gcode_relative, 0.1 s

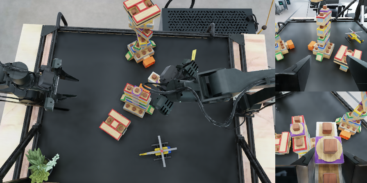R 12 -84 262, 37 55 -75, 84 -54 2, 31. L -1 234 201, -1 -94 -33, -100 1 1, 56. Camera -223 -13 959, 28 2 -96, 5 -100 0

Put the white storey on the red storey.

T1 G91 G1 X-5.4 Y26.2 Z0.7 A1.1 B-0.3 C3.3 S0.0
T2 G91 G1 X0.0 Y0.0 Z0.0 A0.0 B0.0 C0.0 S57.1
